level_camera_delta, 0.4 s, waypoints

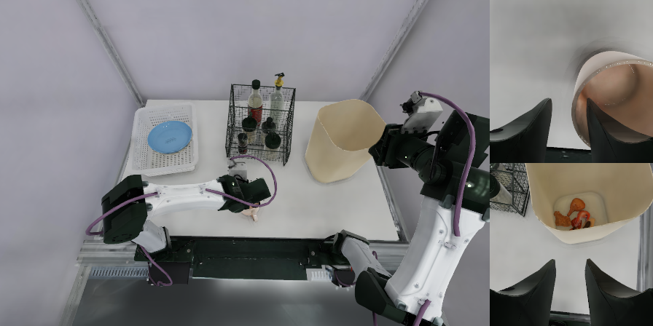R 346 474 326, -6 53 84, 100 0 7, 28. L -40 761 295, -5 83 55, 100 4 3, 34. Camera 837, -1 86 51, 100 1 0

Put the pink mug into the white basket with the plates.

R500501500499500501500 L507501503502501497501
